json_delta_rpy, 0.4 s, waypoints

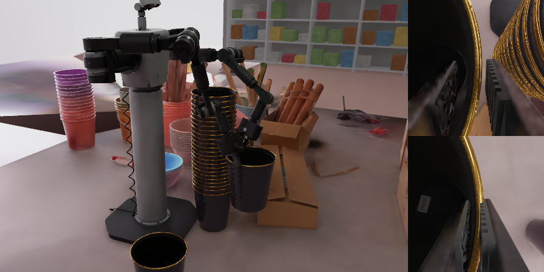R 574 -193 562, 41 -10 -91, -24 -97 0, 7. L 534 10 565, -33 -33 -89, -72 70 1, 19. Camera 953 -1671 1252, -33 88 -34, 94 35 0

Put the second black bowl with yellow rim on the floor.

{"right": {"position": {"x": 0.0, "y": 0.1, "z": 0.0}, "rotation": {"roll": 0.0, "pitch": 0.0, "yaw": -0.1}, "grip": 0.00}, "left": {"position": {"x": 0.3, "y": -0.1, "z": 0.2}, "grip": 0.60}}
